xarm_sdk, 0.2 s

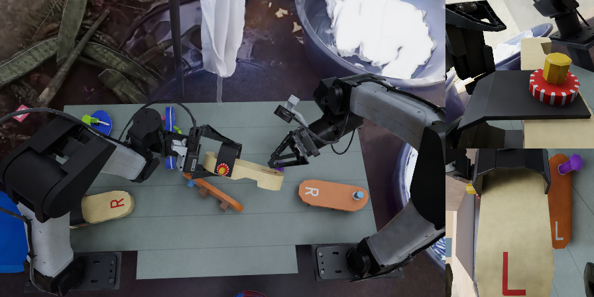R 231 -137 265, -37 83 -41, 41 -26 -88, 97. L 242 -22 248, -27 -96 -2, -84 25 -48, 75. Camera 55 3 883, 31 -3 -95, -3 -100 2
right.set_servo_cartesian([230.9, -136.9, 264.7, -115.3, -14.3, 30.4])
right.set_gripper_position(841)
left.set_servo_cartesian([241.8, -21.6, 247.7, -92.7, -61.4, 166.7])
left.set_gripper_position(648)

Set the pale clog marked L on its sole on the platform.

right.set_servo_cartesian([230.8, -136.9, 264.8, -115.3, -14.2, 30.4])
right.set_gripper_position(850)
left.set_servo_cartesian([241.7, -21.6, 247.8, -92.8, -61.4, 166.7])
left.set_gripper_position(295)
